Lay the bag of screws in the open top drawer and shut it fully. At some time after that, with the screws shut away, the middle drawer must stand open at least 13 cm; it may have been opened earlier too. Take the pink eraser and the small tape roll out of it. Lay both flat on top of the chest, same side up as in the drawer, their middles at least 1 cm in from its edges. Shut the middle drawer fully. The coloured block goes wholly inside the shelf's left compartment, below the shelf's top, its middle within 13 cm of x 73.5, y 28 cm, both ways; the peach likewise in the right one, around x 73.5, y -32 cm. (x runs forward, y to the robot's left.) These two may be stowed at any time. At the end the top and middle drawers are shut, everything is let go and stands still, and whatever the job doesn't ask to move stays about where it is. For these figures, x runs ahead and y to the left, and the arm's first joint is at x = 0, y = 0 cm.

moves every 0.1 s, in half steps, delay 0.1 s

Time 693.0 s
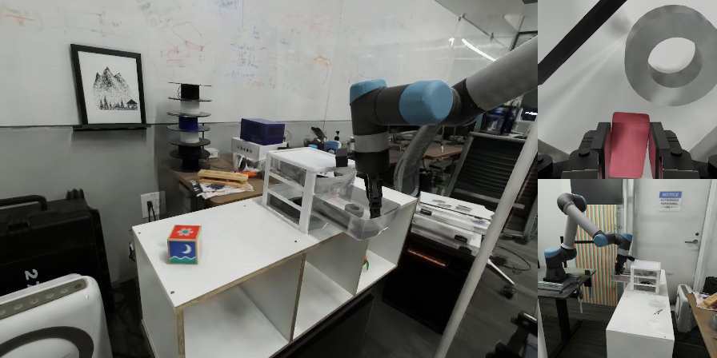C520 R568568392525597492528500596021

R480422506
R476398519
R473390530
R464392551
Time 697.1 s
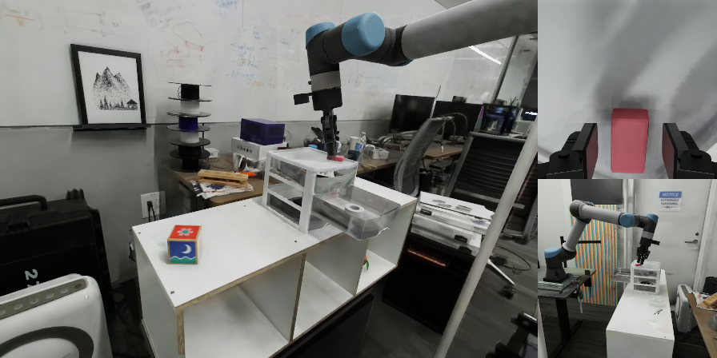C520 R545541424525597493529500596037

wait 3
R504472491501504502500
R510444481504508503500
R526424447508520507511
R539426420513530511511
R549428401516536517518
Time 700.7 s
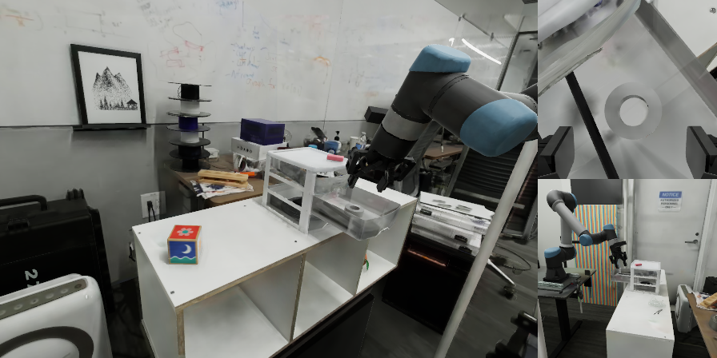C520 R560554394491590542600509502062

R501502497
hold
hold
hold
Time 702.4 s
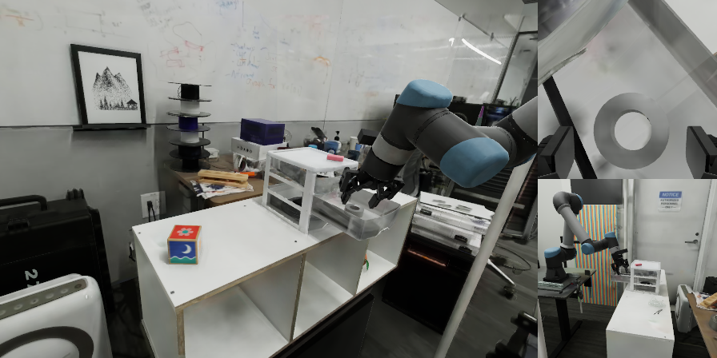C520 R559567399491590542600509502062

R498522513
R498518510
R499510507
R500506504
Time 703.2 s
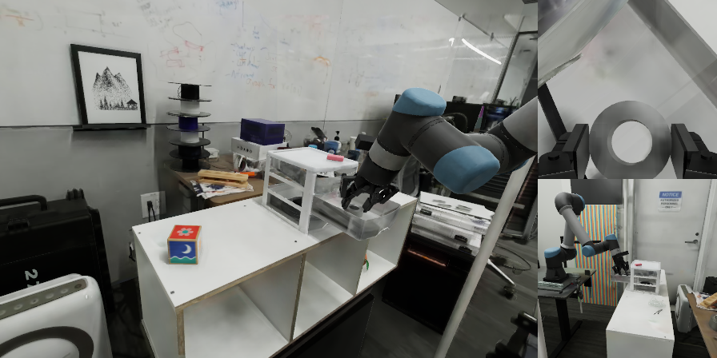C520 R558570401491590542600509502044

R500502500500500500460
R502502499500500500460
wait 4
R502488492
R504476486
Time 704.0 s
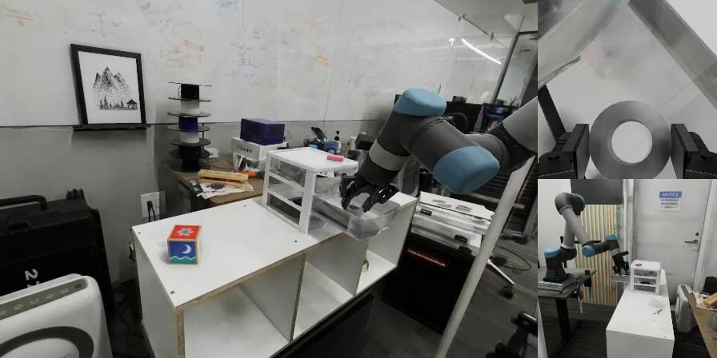C520 R559569400491590542600509502044

R505448475
R505430468
R494402464
R485390467
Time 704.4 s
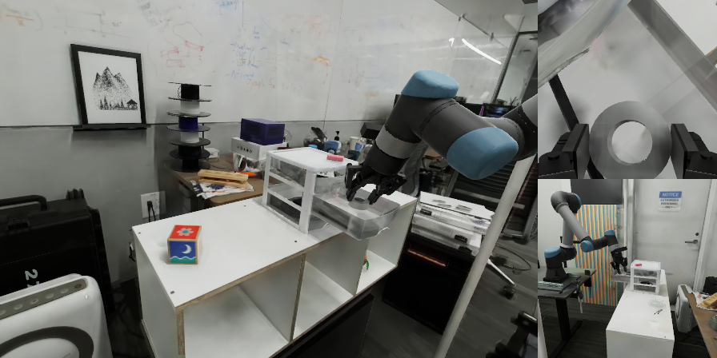C520 R559559396491590542600509502044

R463386490
R449392511
R431406541
R426416556
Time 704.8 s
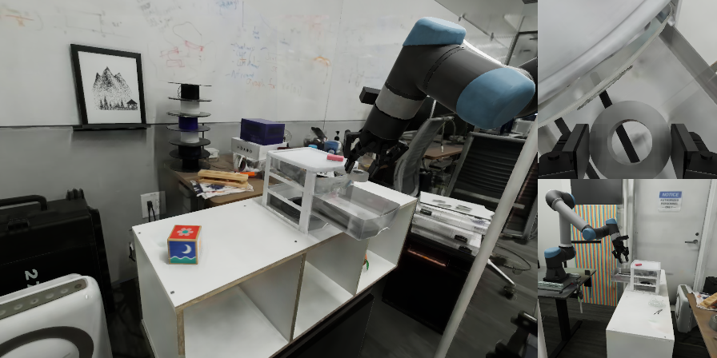C520 R549538398491590542600509502044

R422428567
R423432568
R432442559
R440450553
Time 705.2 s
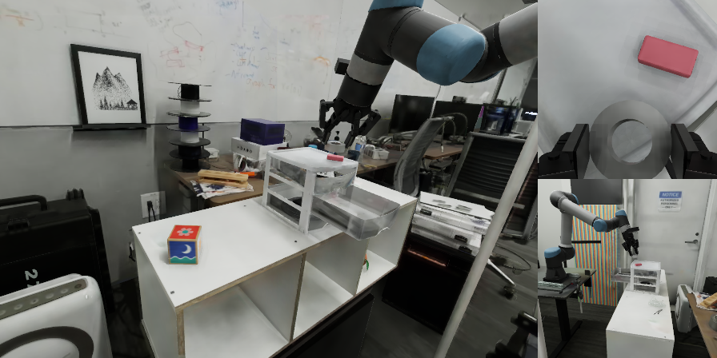C520 R537528409491590542600509502044

R465470528
R484486513
hold
hold
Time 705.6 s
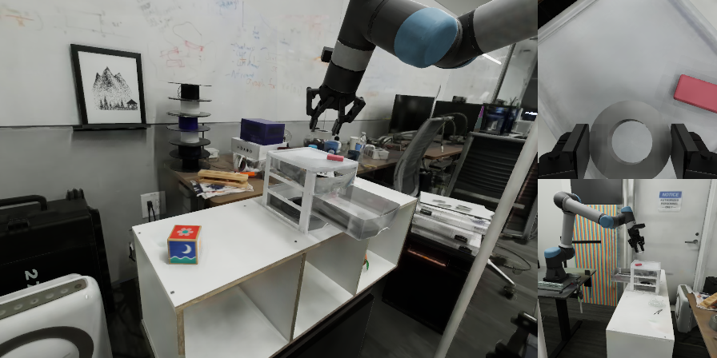C520 R533525413491590542600509502044

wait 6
R500510500
R500522500
R500532500
R500528500
R501532497
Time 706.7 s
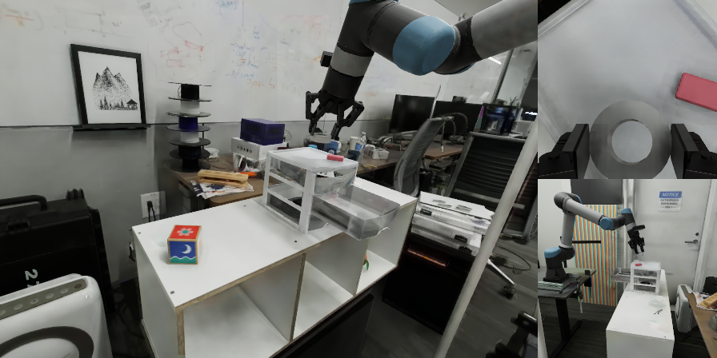C520 R533528413491590543600510502044

R501534497
R501540497
R500534500
R502536499
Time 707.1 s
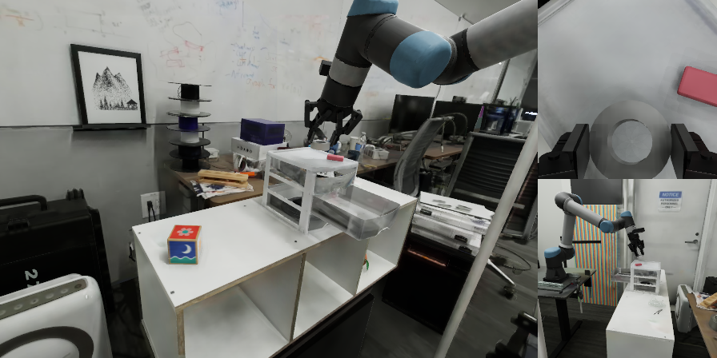C520 R533533413491590543600510502044

R502536499
R502538499
R502532499
R502528499
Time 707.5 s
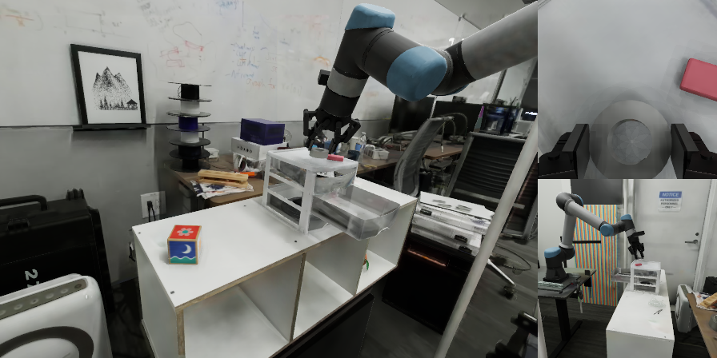C520 R533538413491590543600510502044

R502520499497500499517
R502514499497500499517
R501510497500500500517
R502508499500500500511
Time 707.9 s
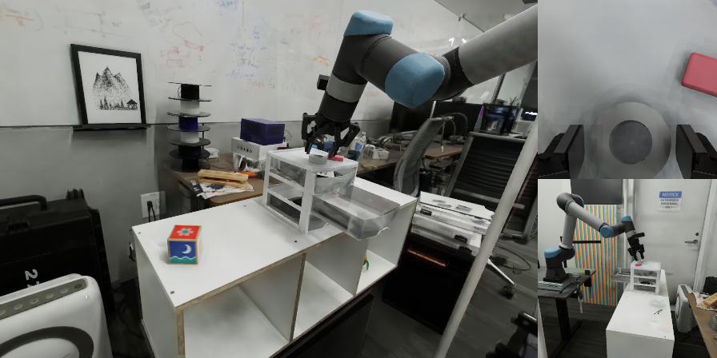C520 R533540413491590543600510502061

R502508499
R502504499
hold
hold
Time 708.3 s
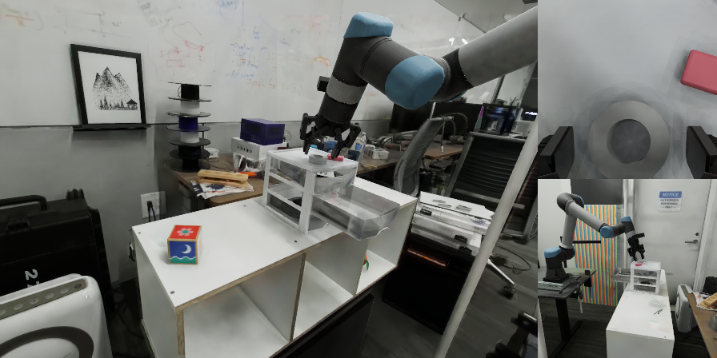C520 R533540413491590542600509502062

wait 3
R504474495502498499500
R509450491503496501500
R523440476507490501507
R536448465510484502507
R529468473509486500506
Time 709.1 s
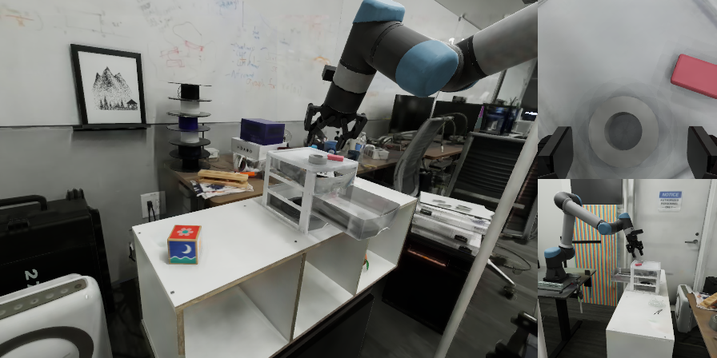C520 R537533409488589545599509507069

R512482489504494500500
R500494500
R500496500
R500496500
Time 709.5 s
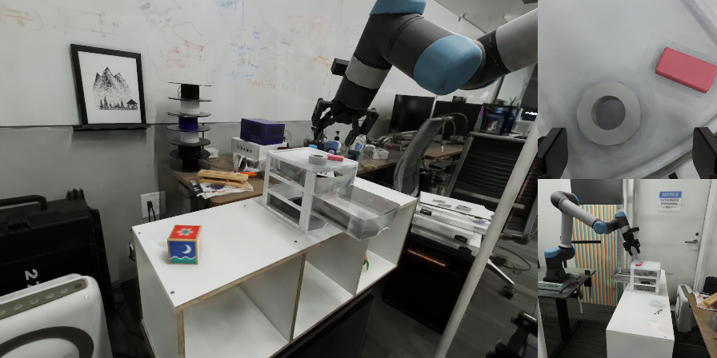C520 R538531407487588546599509510069

R500496500
R500496500
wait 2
R504502500501498502500
R517516498501494502500
R535534493502488504500
R554550482505482504500
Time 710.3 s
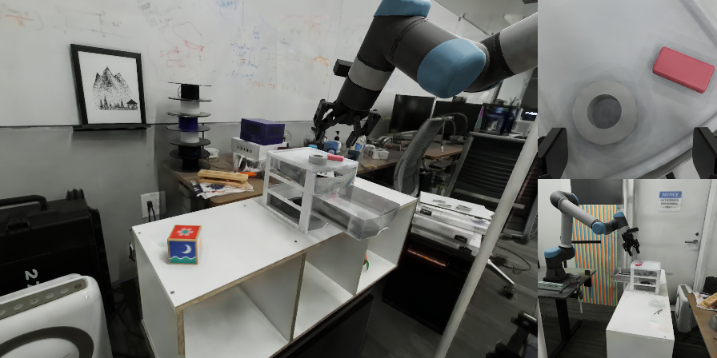C520 R541533407485587546599510514069

R569560472507476505500
R578566460512472505500
R583568447516468505500
R584562432519468506500
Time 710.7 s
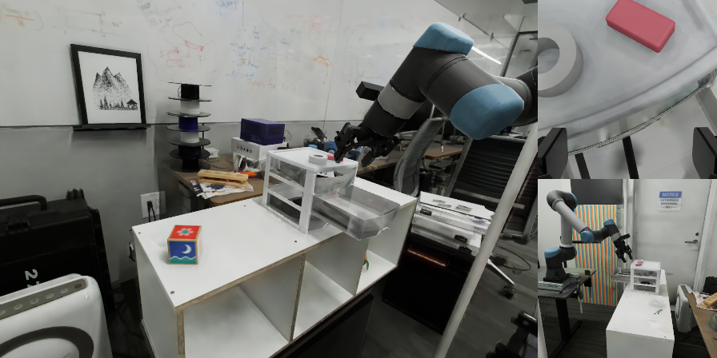C520 R556546399472583549593511534069

R580554421521468505500
R572544414523468501500
R562536408525470500500
R550524412524474498500
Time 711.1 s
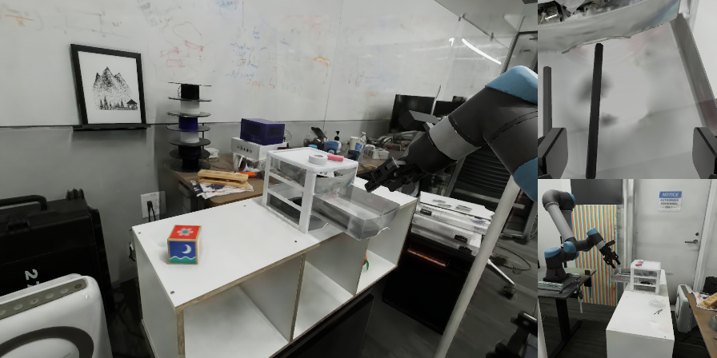C520 R568553385462576553586507551069

R539516420521480500500
R527510436515484499500
R514506458511490499500
R506502481504496500500
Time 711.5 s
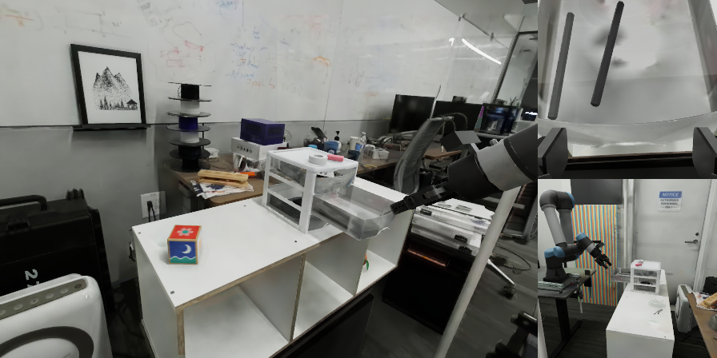C520 R573556373457570557580500560069

R502502495
hold
hold
hold
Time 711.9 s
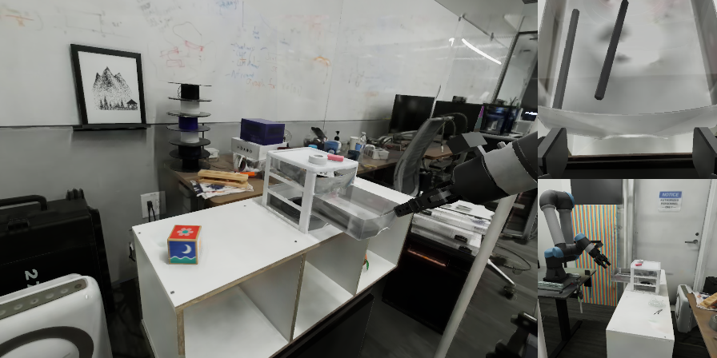C520 R574556372456569557580500560069

R498514501
R497526504
R496534505
R496528502
R496528502
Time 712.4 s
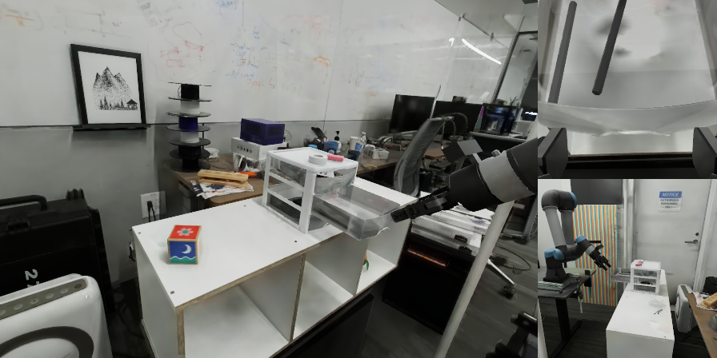C520 R573560373456569557580500560069

R496530502
R495534503
R496528502
R491524509
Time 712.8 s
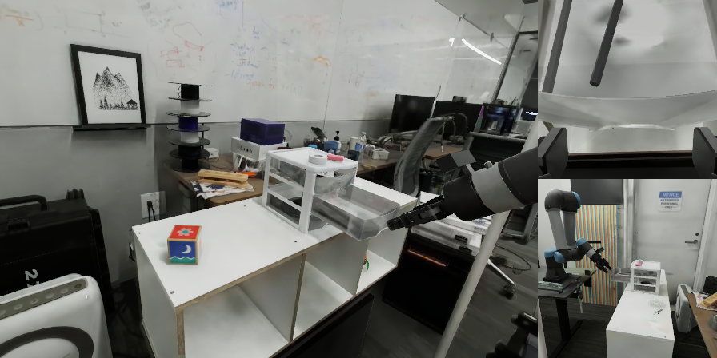C520 R572566374456569557580500560069

R488520516
R482520521
R488516516
R485508519
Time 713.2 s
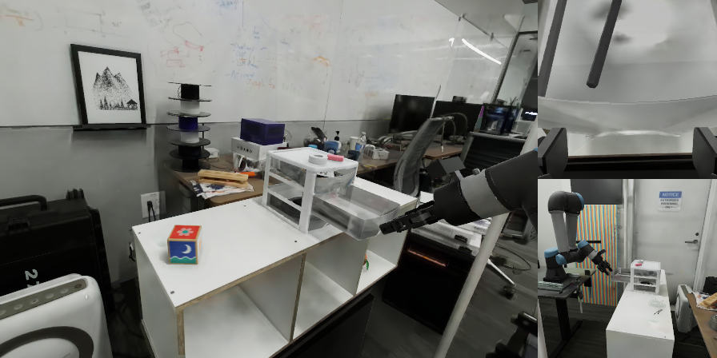C520 R570569377456569557580500561069

R485502522
R478500527
R482502521
R482502521
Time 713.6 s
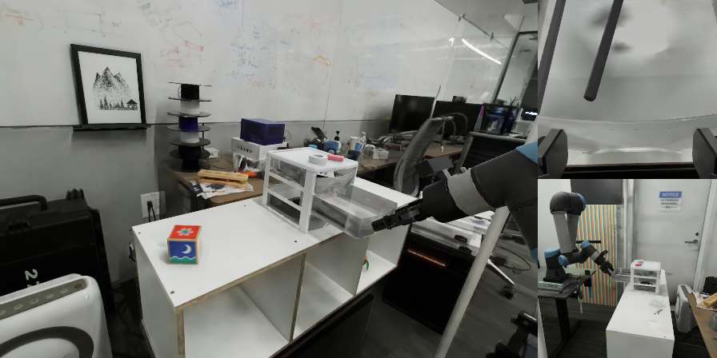C520 R567569381456569557580500560069

R483502523
R480502527
R483502523
R483502523
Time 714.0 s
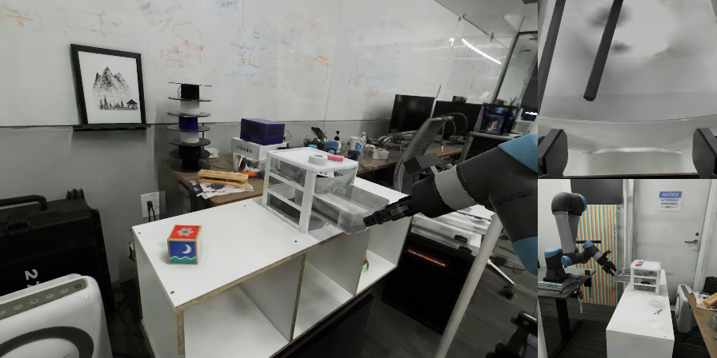C520 R564569385456569557580500560069

R481502524
R477504526
R482504521
R482504521
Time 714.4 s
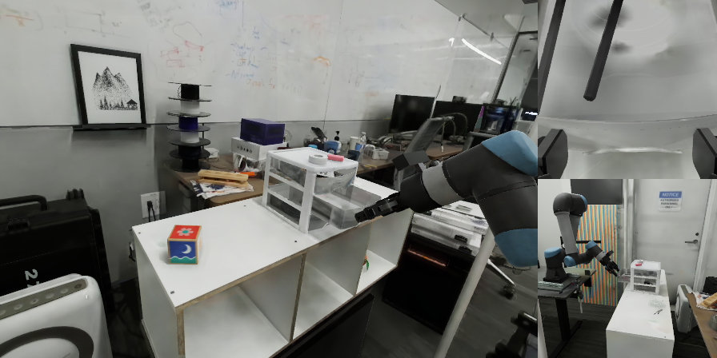C520 R560569389456569557580500560069

R483502523
R478502527
R483502523
R483502523
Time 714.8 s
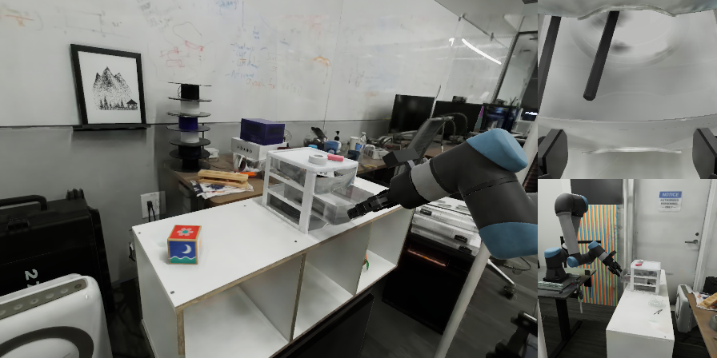C520 R557569393456569557580500561069

R483502523
R477502526
R482504521
R482504521
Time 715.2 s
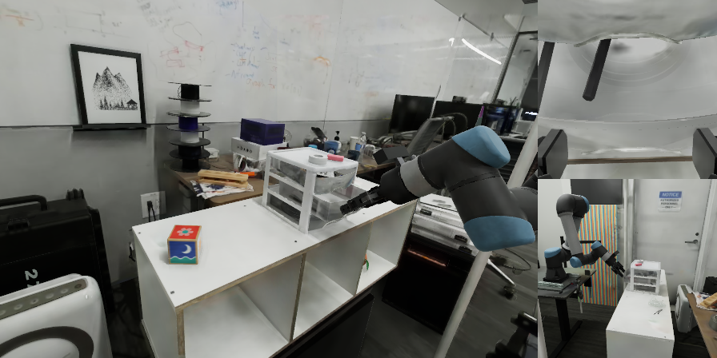C520 R554569398456569557580500561069

R483504523
R478502527
R483502523
R482502521
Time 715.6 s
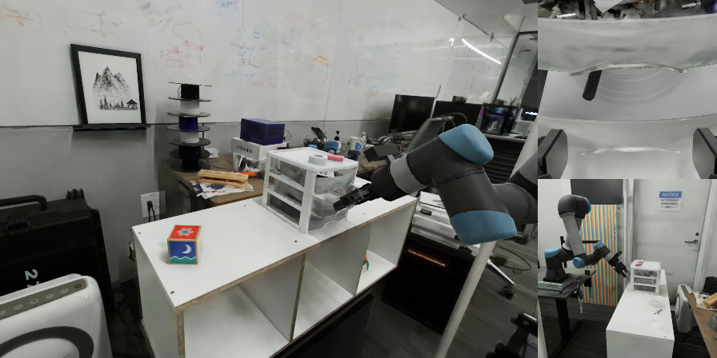C520 R551569402456569557580500561069

R480502522
R481502524
R485504519
R489504513
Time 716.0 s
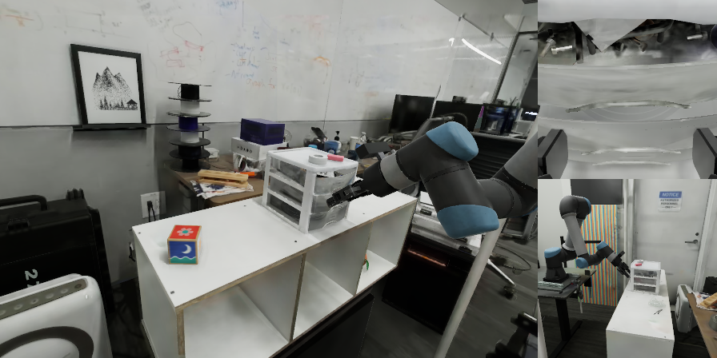C520 R548569406456569557580500560069

R490504510
R490502510
R495502507
R497502504
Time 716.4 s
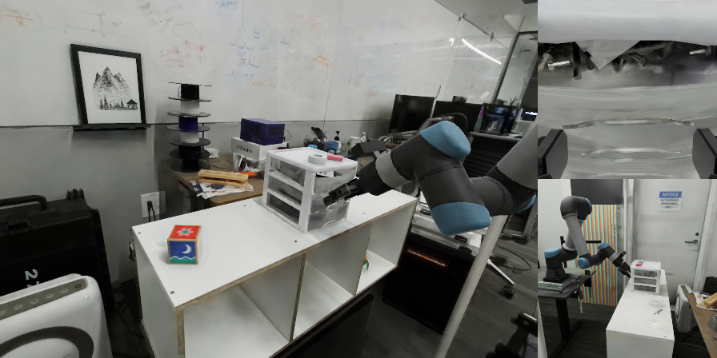C520 R546569408456569557580500561069

R513490482
R526476463
R508454439
R480444429
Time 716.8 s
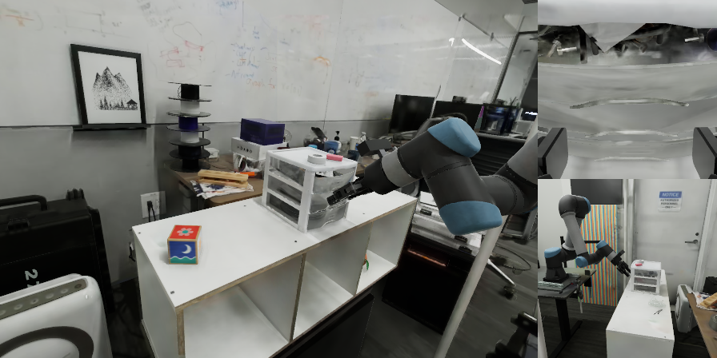C520 R549565402456569557580500560069

R453440421500500500506
R447442422500500500506
R441442423500500500508
R441442425
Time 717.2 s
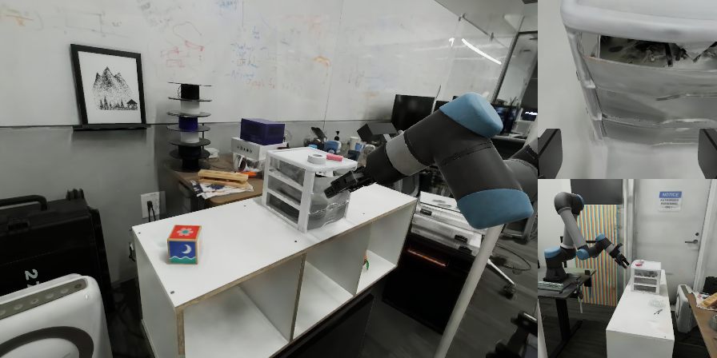C520 R539553386456569557580500560077

R449450434500500500505
R456456444
R476474468
R489486488
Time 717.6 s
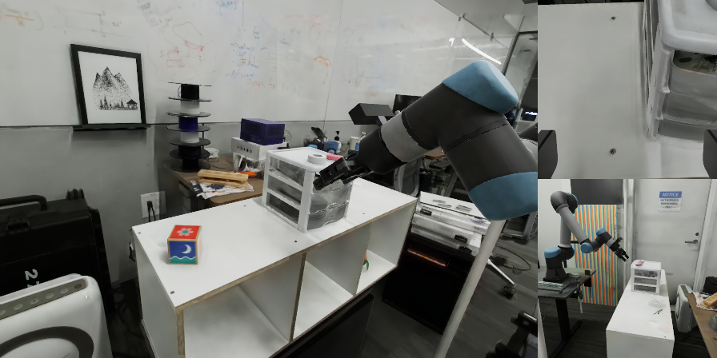C520 R532546377456570557580500561080

hold
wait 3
R489502501499494498500
R460512501497482495500
R420524500497464490500
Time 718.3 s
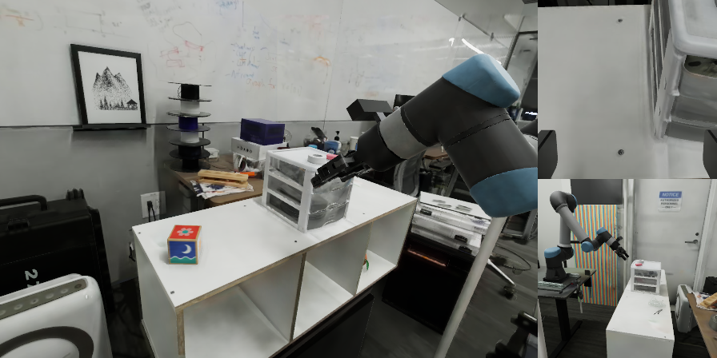C520 R530547377455570555577500564080

R384538496496448488500
R358548490494436489500
R345558481494428492500
R342560471495424496500
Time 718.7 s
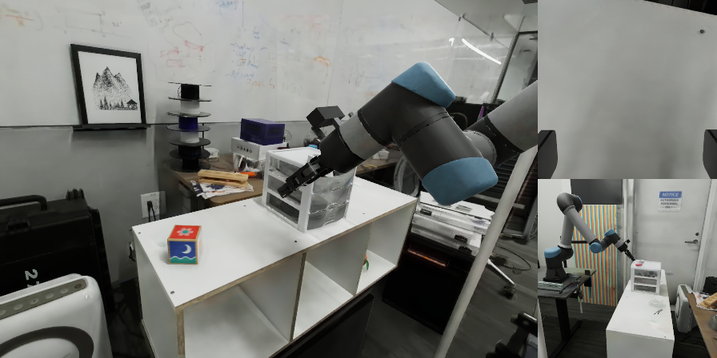C520 R502555375441575530543498590080

R349560463497424499500
R363554460497430504500
R385548459498440505500
R413538465498454505500
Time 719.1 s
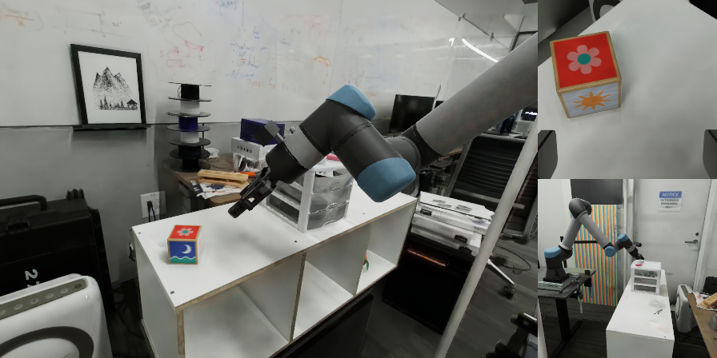C520 R479564369433574502502499600080

R447526476499472503500
R475514488498488501500
R495508496
R501506497
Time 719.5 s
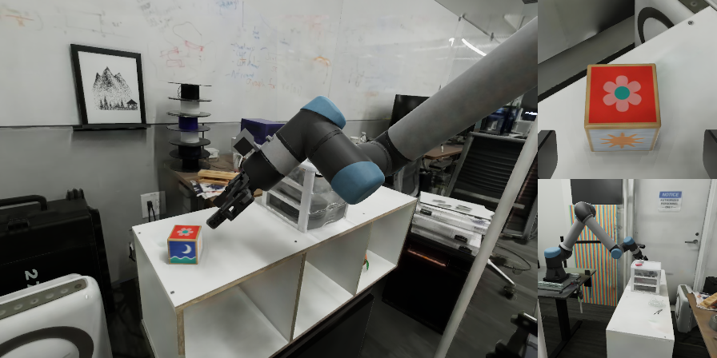C520 R474566367432573496494500600080

R499506498
R499506498
R499506498
R501504497
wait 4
R494510497
R486520496
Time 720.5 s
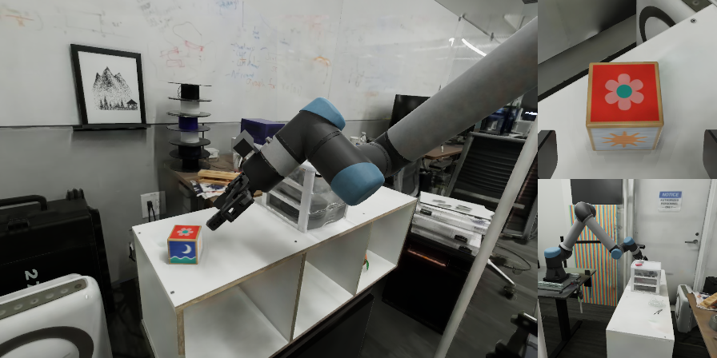C520 R474567367432573495493500600080

R481528494
R485522497500498500500
R483520498
R481518499
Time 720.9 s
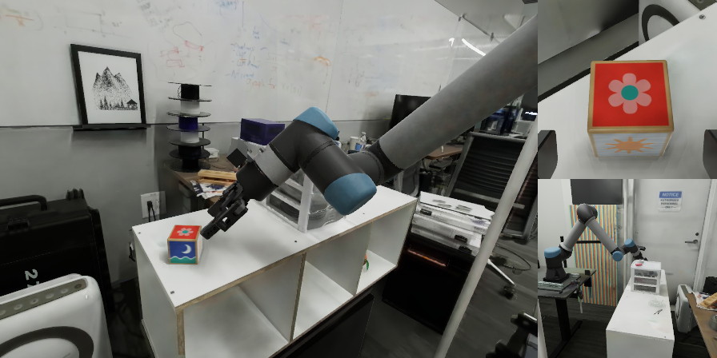C520 R471571366432573495492500600080

R478522498
R481518499
R480520501
R479520502
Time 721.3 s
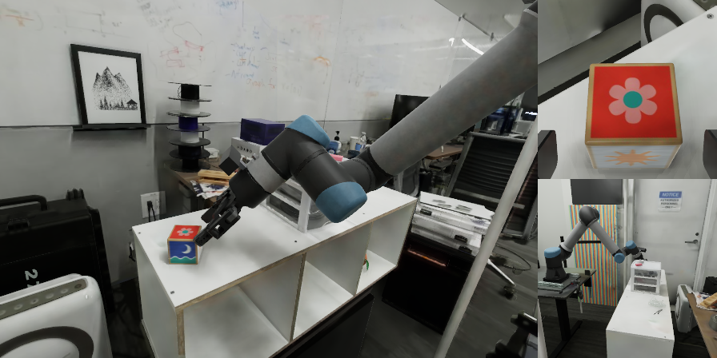C520 R467576365432573494492501600080

R478522501
R479518500
R479518500
R479520502
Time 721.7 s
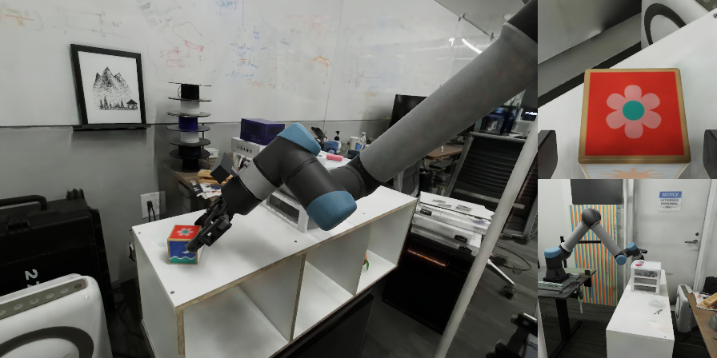C520 R464579365432573494492501600080

R480520501
R483516502
R485514501
R489508501500500500460
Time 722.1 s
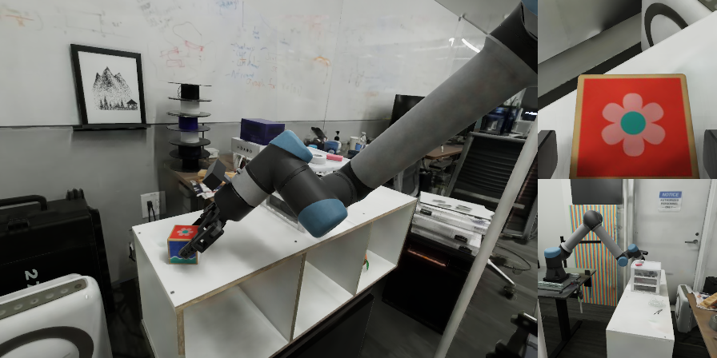C520 R460583364432573494492501600080

R495502503500500500460
R499498503501500502460
R499498503503500501460
R499498503502500499460
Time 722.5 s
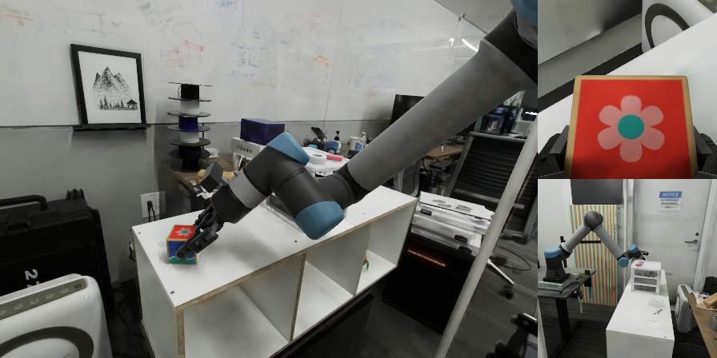C520 R460583364432573494492500600055

R499498503500500500460
R501498502500500500460
hold
hold
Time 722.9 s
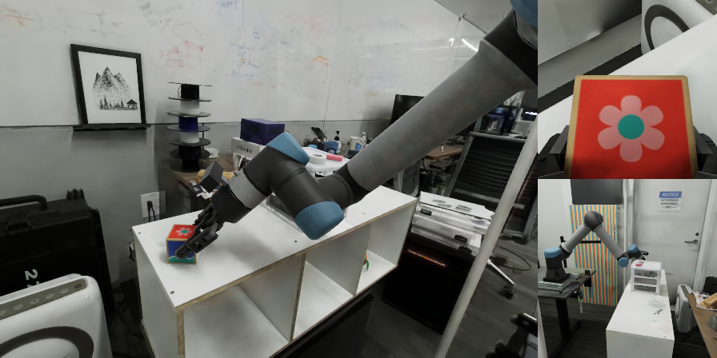C520 R460583365432573494492500600055

hold
hold
R510472490499504498490
R523444479499508498490
R544428463498522492490
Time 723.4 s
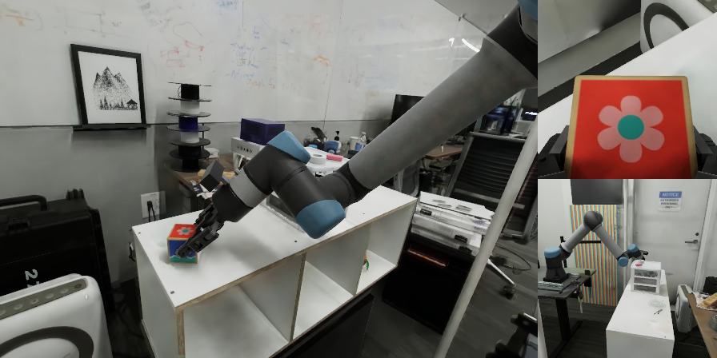C520 R463578362433574497496501600055

R558434455496532488490
R566440449496540484490
R567444451494540485490
R566444449496540484490
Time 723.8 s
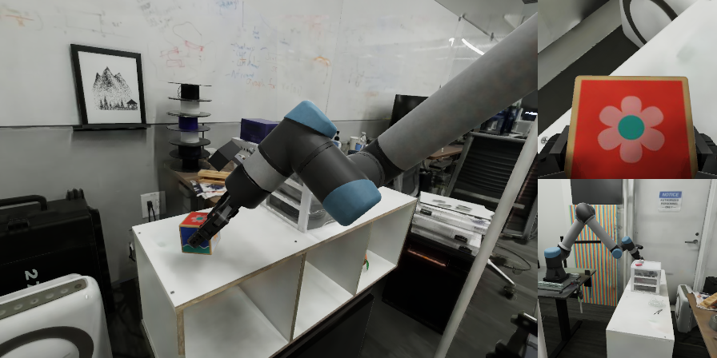C520 R474567354441580509520503598055

R567444451494540485490
R567444451496540484490
R567446451494540485490
R567446451496540484490
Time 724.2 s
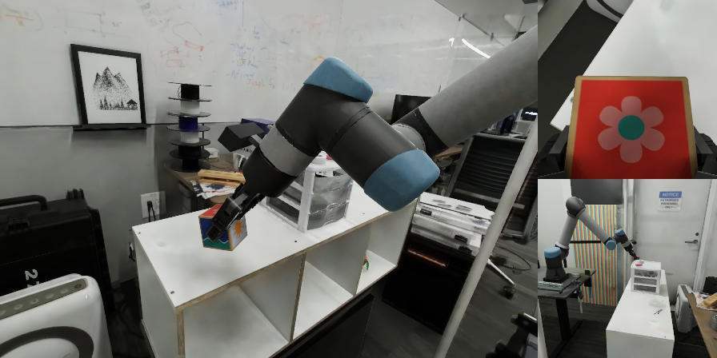C520 R485559346452586519542503591055

R566446449494540485490
R560452454495536487490
R552458461496532488490
R529476478498518492490
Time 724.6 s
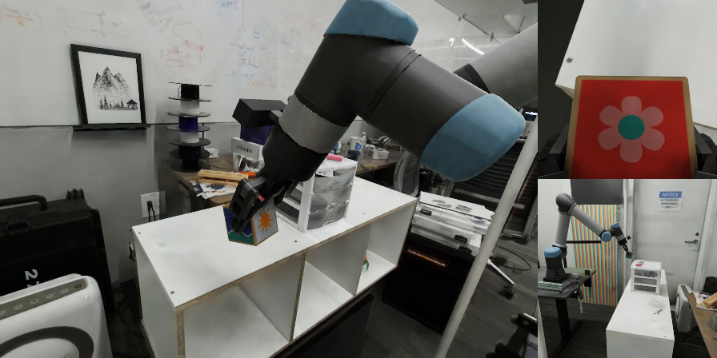C520 R497550337467590527563500578055

R512488489500506496490
hold
hold
hold
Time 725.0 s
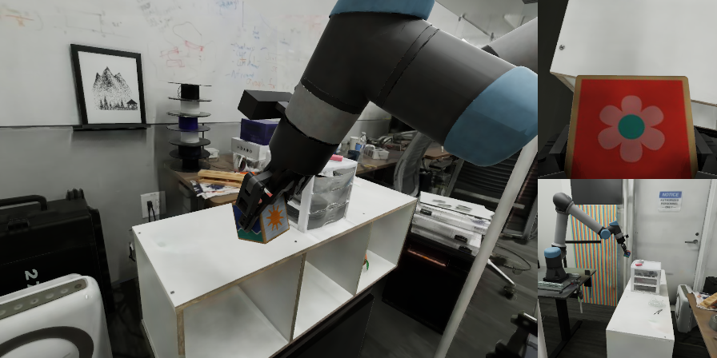C520 R498549337468591527564499577055

hold
R496514500498502501490
R490554503497504499490
R485616501493508495490
R487676498488510491490
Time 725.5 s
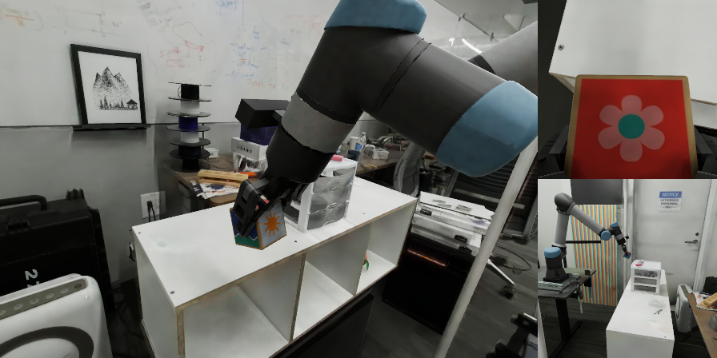C520 R496557337469591526566500576055

R495720491484512488490
R512748480486514487490
R530760468485516485490
R550758457485516485490
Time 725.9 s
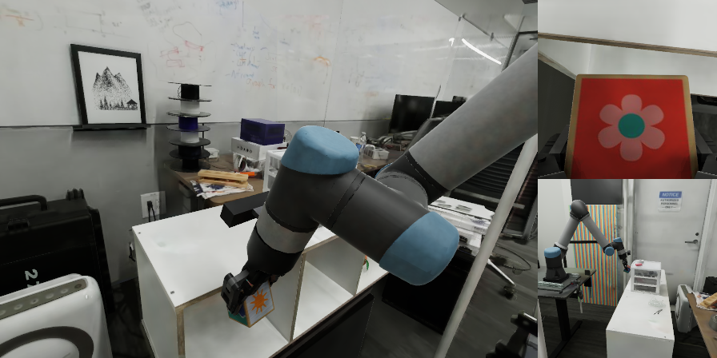C520 R498605333480596519573501568055

R562736451485516485490
R568702450489512488490
R562654455493510490490
R545598469494506494490
